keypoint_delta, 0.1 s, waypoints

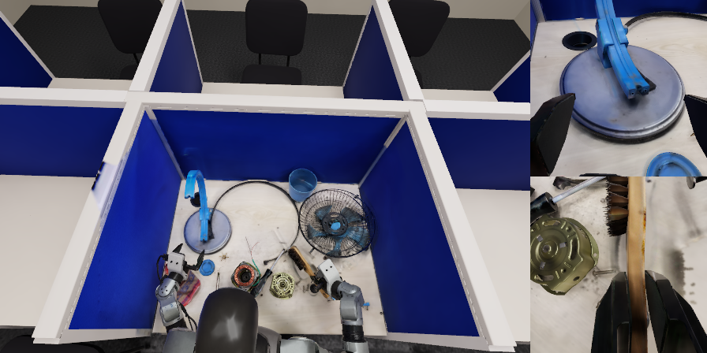R 190 990 154, -51 73 45, 81 23 54, 11. L -251 967 242, 29 32 90, 96 -6 -28, 82. Camera 1059, 1 87 49, 100 -1 0

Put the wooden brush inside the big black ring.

R474498509500491513481486501
